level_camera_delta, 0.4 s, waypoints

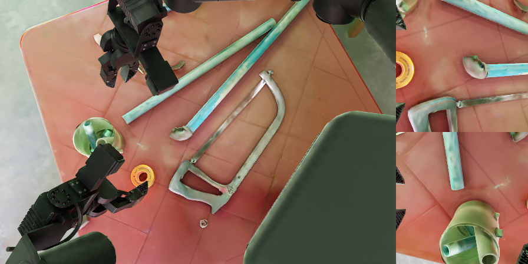R -184 657 313, -34 94 -5, -79 -31 -53, 28. L -149 724 114, 36 83 42, 73 3 -68, 79. Camera 836, 0 96 28, 100 0 0

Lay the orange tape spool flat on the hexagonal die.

R500500500500500500501 L504560500500498497501
